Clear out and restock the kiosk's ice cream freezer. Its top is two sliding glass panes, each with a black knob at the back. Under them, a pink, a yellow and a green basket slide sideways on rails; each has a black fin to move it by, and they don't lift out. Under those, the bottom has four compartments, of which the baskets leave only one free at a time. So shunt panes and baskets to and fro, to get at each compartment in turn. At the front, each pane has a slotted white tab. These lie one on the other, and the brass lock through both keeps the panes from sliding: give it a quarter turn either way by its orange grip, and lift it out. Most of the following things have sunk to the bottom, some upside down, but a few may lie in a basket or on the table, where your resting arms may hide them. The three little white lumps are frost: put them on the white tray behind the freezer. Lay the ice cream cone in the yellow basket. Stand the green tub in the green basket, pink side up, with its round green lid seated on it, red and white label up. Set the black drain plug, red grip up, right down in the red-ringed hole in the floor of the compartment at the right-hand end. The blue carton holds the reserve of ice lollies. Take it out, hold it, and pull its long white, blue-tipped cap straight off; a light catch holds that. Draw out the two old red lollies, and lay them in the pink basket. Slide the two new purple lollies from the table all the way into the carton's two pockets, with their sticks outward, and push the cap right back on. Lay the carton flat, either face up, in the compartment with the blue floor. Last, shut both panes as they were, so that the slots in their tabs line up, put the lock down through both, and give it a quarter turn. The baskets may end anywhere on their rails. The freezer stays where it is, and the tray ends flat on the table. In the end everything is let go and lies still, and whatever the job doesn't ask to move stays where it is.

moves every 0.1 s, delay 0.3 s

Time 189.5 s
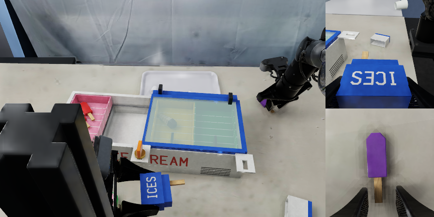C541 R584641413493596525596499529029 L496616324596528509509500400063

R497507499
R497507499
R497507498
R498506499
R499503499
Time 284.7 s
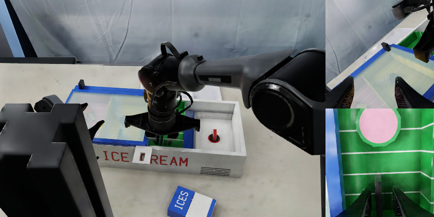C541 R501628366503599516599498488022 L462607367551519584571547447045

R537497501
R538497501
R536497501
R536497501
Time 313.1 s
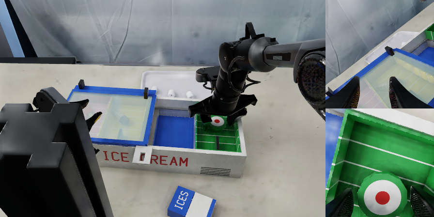C541 R535628381499599515598498521062 L462602369550518585574541447033

R490457474502511501538 L492487516482493495500
R488470471502513501524 L492494511485494497500
R490479467502514500505 L490498508485494498500
R491484464502516499500 L489501507485494498500
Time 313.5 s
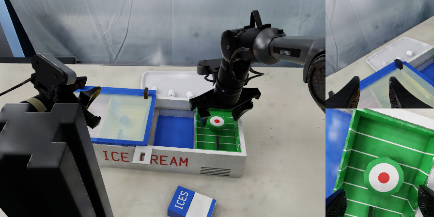C541 R535620378499599514598498520076 L462594376547525585581527447032

R492486466502515499500 L489501506486494498500
R491492466502516500500 L488504503486494499500
R490498464502516500500 L487505501485494500500
R491500467502516500500 L487505500486494500500
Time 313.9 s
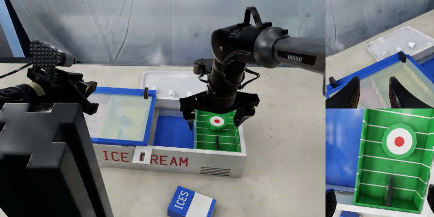C541 R528613365500599514600499504099 L458594378542540581585514450032

R491506468503515500500 L487506498486494500500
R491511469503515500500 L486508496486493500500
R491512473503514501500 L486508496487494500500
R489515475504514502500 L485508494487493500500
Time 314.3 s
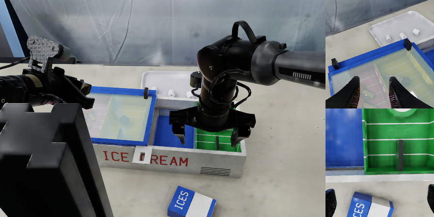C541 R524614353504599513599498488099 L455596378536554576588507454032

R489518476504513502500 L484509493487493502500
R490518478504512502500 L486509492487493501500
R489520479504512502500 L484509490487492501500
R488523479504512502500 L483510489487492502500
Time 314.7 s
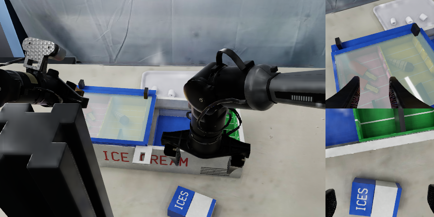C541 R520620341507599511596496473099 L450600376530565569591501460032

R489523480503511501500 L484509489487492502500
R493515489503507501500 L481510485485491503500
R496506497503504501500 L478511481483490503500
R498500503503501501500 L477512479483490503500
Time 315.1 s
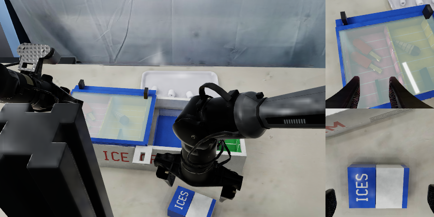C541 R517627334508599512592497462099 L446603372524575562594497467032

R499498504 L479510479484490503500
R500498504 L483507482487492503500
R500498504 L489502489492495502500
R500499503 L490500492494496502500
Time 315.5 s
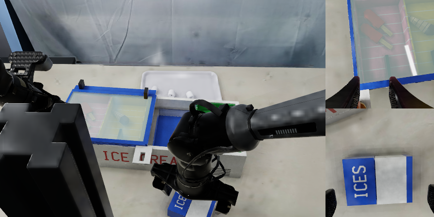C541 R515631330509599512590498456099 L439608365515587548597495478032

R500499502 L491499493495496502500
L491500492495495502500
L492500493495496501500
L492499493496496501500
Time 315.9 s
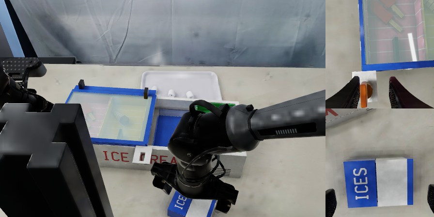C541 R515631331509599514590498456099 L436610361511592539599495485032

L492499494496497501500
L493499494496497501500
L494498495496497501500
L496497497498498501500
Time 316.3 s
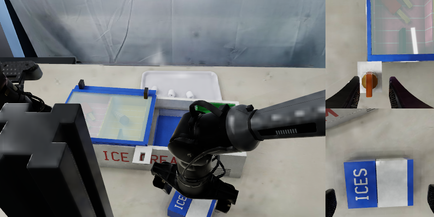C541 R515631331509599514590498457099 L434610358508594534599496489032

L498497499
L498497501
L498497501
L498497501
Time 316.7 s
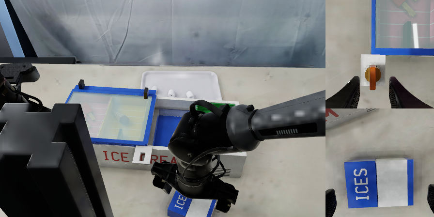C541 R515631331509599514590499457099 L433611356506595531600496492032

L498497501
L499498501
L499498501
hold
hold
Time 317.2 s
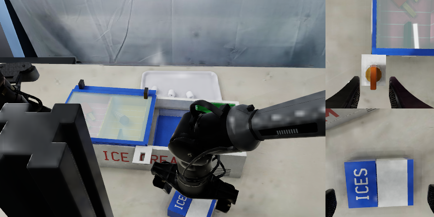C541 R515631331509599514590499457099 L432610357506595531600497492032

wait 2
R500512501
R499525503
R499530503
R500529503
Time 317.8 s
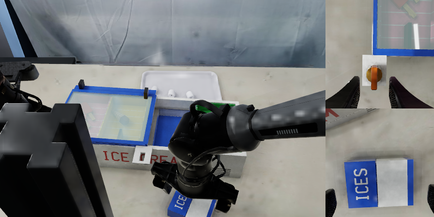C541 R515631331508599514590499457099 L432610357506595531600497492032

R500521502
R501515502
R501509501
R502506500
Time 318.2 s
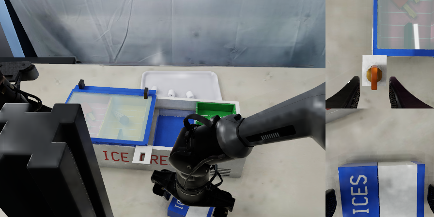C541 R515639331508599515590499457099 L432610357506595531600497492032

R502504500
R503504500
R502504500499501499460
R502504500499501499460
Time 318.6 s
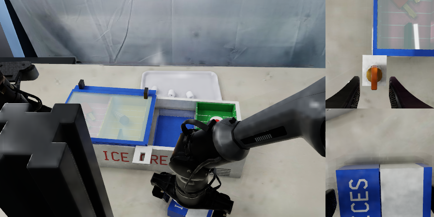C541 R515641332507599515590500457099 L432610357506595531600497492032

R502503500499501499460
R502503500499501499460
R502502500499500499460
R502480500
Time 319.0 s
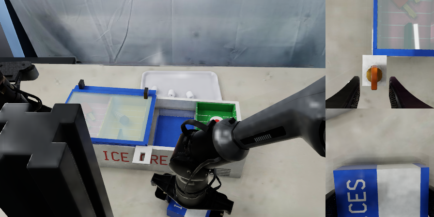C541 R515641332507599515590500457088 L432610357506595531600497492032

R502459500
R501443504500496500490
R498437508501491501490
R496450514501484501490
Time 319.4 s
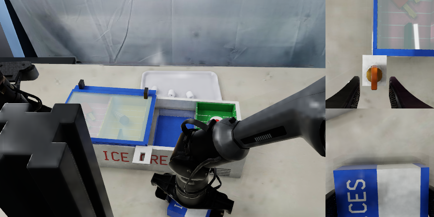C541 R515639332508599515590499457088 L432610357506595531600497492032

R495464518501479500490
R495475520501476500490
R494478521501475501490
R493478522501474501490
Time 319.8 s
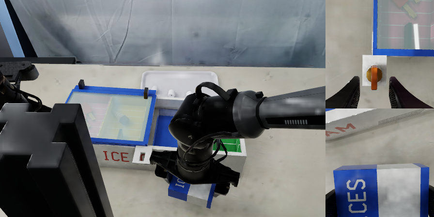C541 R515624335507598516595498467088 L432610357506595531600497492032

R492479522501474501490
R493481522501474501490
R493483521501474501490
R493484522501474501490
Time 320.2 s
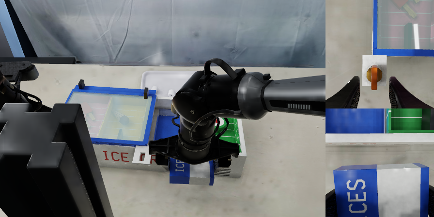C541 R515618342503598518600498494088 L432610357506595531600497492032

R492484522501474501490
R492485522501474501490
R492486522502474501490
R492487522502474501490
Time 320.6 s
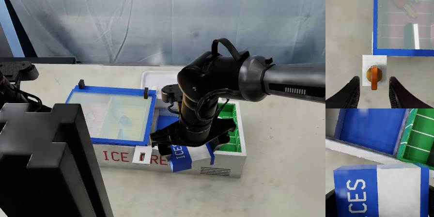C541 R514615349499598518597497523088 L432610357506595531600497492032

R491488522502474501490
R491489522502474502490
R491489522502474502490
R492490523502474502490
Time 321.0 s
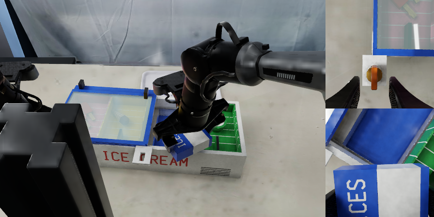C541 R514613356495598517587496549088 L432610357506595531600497492032

R492491523502474501490
R492492522502474501490
R492493522502474502490
R491494522502474502490
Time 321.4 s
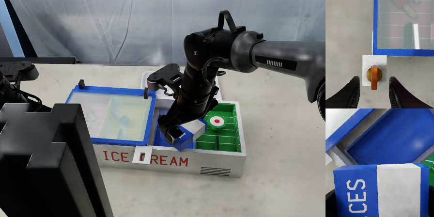C541 R513613364491598515570496572088 L432610357506595531600497492032

R491494522502474502490
R491494522502474502490
R492494522502474502490
R492502519501476502490
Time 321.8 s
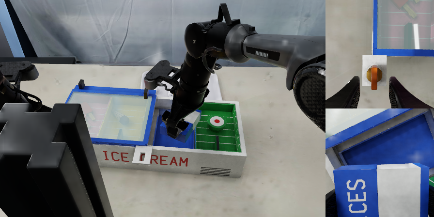C541 R512615371487599512547496588088 L432610357506595531600497492032

R492509517500479501490
R493520510498487500490
R493524506497493500490
R494516502498497501490
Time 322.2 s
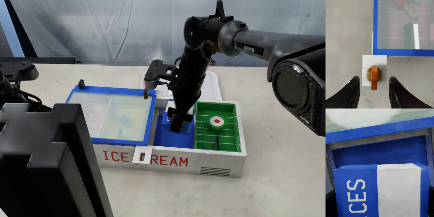C541 R511618379485599508521496598088 L432610357506595531600497492032

R493512502
R493509503502499504490
R493510503502500504490
R494509502502500503490
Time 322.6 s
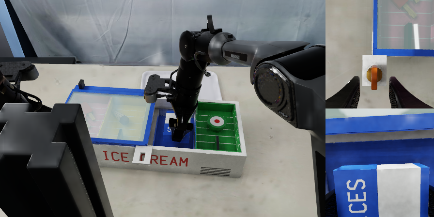C541 R511627380488599501513501599088 L432610357506595531600497492032

R494506502502500503490
R494503502502499503490
R493502502502499503490
R493502502502499503490
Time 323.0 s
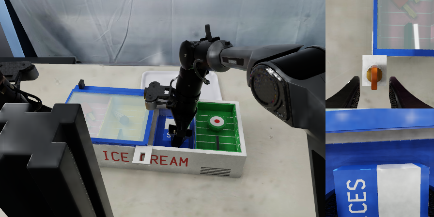C541 R511633380487599501514501599088 L432610357506595531600497492032

R493502502502499503490
R494503501
R494502500
R495502499
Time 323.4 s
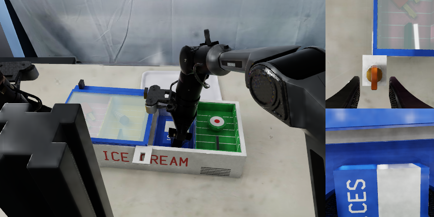C541 R510635381486599502513499599088 L432610357506595531600497492032

R495502499
R495502499
R495502499
R495502499
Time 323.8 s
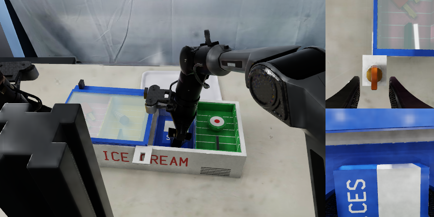C541 R510635381486599503513499599088 L432610357506595531600497492032

R495502499
R495502499
R495502499500500502514 L500509501
R495502499500500501513 L500518502
R497487499500500501511 L499523503
R498468499 L499526504
R499457499 L499525504
R499448501502503503500 L500518503
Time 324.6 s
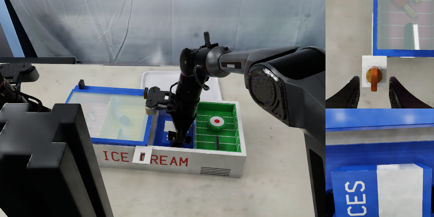C541 R510637381486599503513499599099 L432612357506595532600497492032

R500445502504506503500 L500511501
R502455503504506503500 L500507500
R499465506505511503460 L500507500
R496474509505517504460 L500507500
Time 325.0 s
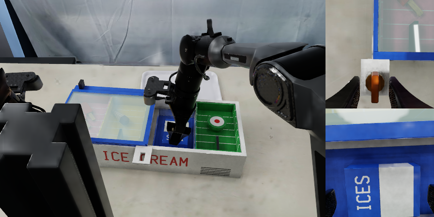C541 R509627381484599503514499599099 L432617358506595532600497492032

R493477511506521505460 L500507500
R490478513507522505460 L500506500
R489479513507522506472 L500503500
R488480511507522506489
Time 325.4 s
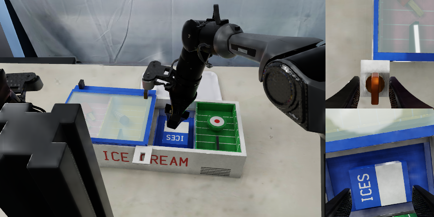C541 R508619382482598508528497596059 L432617358506595532600497492032

R489480511507523506500
R489481511507523505500
R490482511507523505500
R490482512508523505500
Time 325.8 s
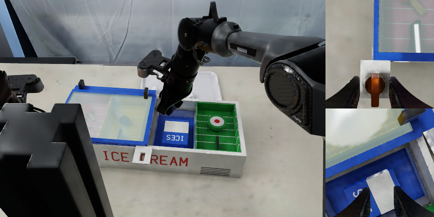C541 R505616385481596518551494586025 L432618358506595531600497492032

R489481512508523506500
R489481513508523506500
R489482513508522506500
R488482514508522506500
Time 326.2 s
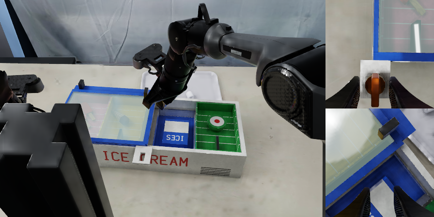C541 R501614388484594528572492569025 L432619358506595531600497492032

R488483514508523506500
R489486514508523506500
R489487514508523506500
R489487514508523506500
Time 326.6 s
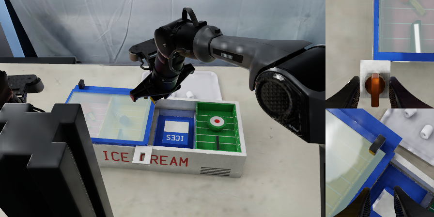C541 R498613390488592538587491549025 L432619358506595531600497492032

R488487514508523506500
R490488513508523506500
R492489512507523506500
R492490512507524505500
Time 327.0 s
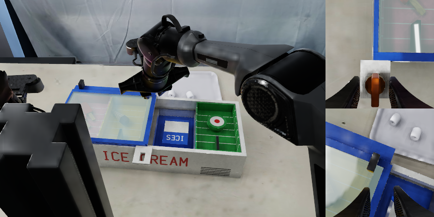C541 R493612394494588546597494525025 L432619358506595531600497492032

R494496513506521504500
R496501513505517503500
R498500510504511502500
R501500508503507501500
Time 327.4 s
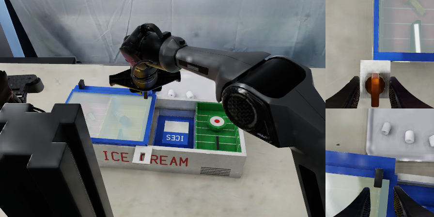C541 R489612397502585552600498500025 L432619358506595531600497492032

R501498507503503500500
R501497506503502500500
R500497506503501500500
R500497507503501501500
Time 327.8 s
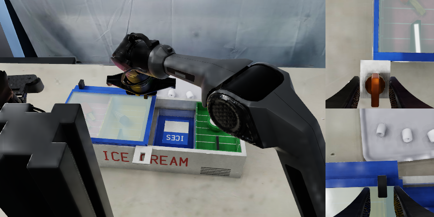C541 R488617400507584553599500488025 L432619358506595531600497492032

R500498507503500501500
R501498507
R502496506
R503494505
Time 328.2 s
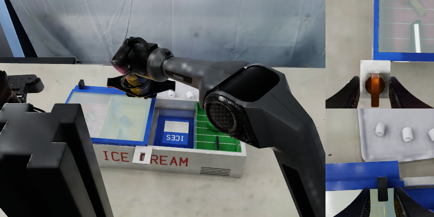C541 R488619400507584554599500487025 L432619358506595531600497492032

R504493505
R504492505
R503493504
R502494503
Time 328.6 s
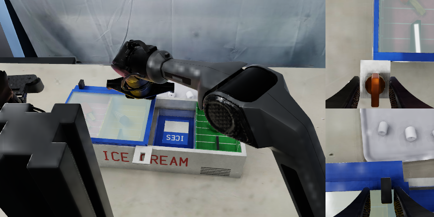C541 R488620401506584554599500488025 L432619358506595531600497492032

R501494502
R500495501
R500496500
R500496500
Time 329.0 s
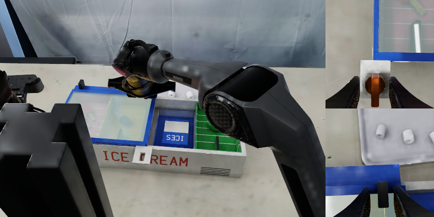C541 R488620402507583555599500487025 L432619358506595531600497492032

R499496500
hold
hold
hold
hold
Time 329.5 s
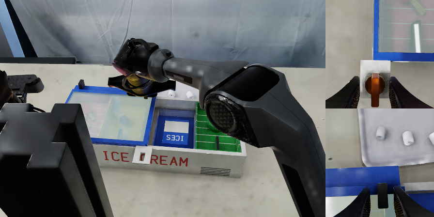C541 R488619402507583556599500487025 L432619358506595531600497492032

L500500500500499500468
L500500500500499500468
L500500500500499500482
L500500499500500500493
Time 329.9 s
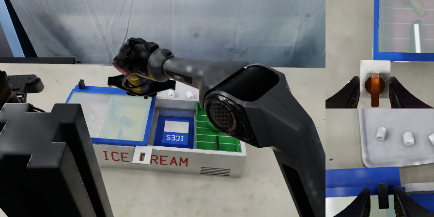C541 R488619402507583556599501487025 L432619358505595531600497492025

L500500500500500500493
L500500500500500500493
hold
L500499500
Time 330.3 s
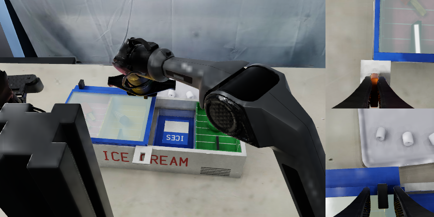C541 R488619402507583556599500487025 L432618358505595531600497493008

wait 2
L500493500
L500487500
L500482499
L500479499
L500483499
L500488500
L500492500
L501493500
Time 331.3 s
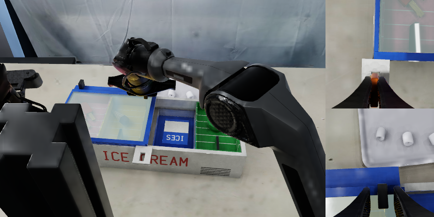C541 R488619402507583556599500487025 L432615358505595530600497493008

L501493500
L501493500
L501495500
L501497500
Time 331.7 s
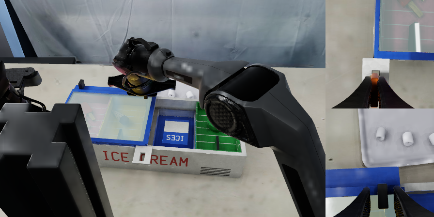C541 R488619402507583556599500487025 L432614358505595530600497494008

hold
hold
hold
hold
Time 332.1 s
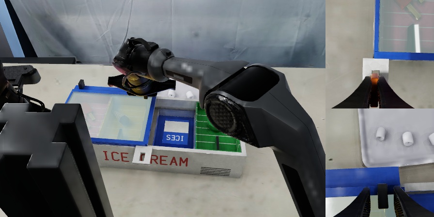C541 R488619402507583556599500487025 L432613358505595531600497493008

R515501499 L512499499
R530501498 L525497498
R537501499 L529497498
R543501501 L530498498
R548501501 L531501497
R546501501 L529503497
R548501501 L530503498
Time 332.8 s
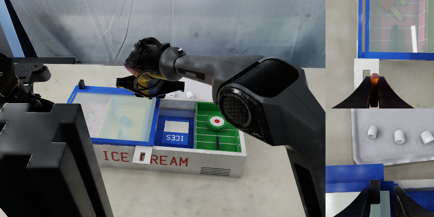C541 R495619400505583555599502488025 L439611357507594532600496492008

R549501501 L532503498
R547501501501501498500 L530503498
R549501501 L530504498
R550501500 L531505498
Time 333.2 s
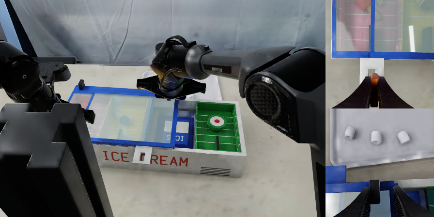C541 R507619399505583555599502487025 L450610356507594532600496492008

R547501500 L529506498499499501493
R548501500 L530506498
R550501499 L531506498
R546501499500500499500 L529507498
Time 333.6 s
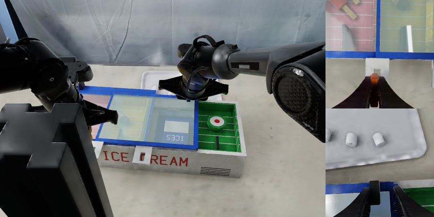C541 R519618398506583556599502487025 L460609355507595532600496492008

R546501498 L529507498
R543502498 L528508498
R539502498 L526508498
R531501498 L519507499
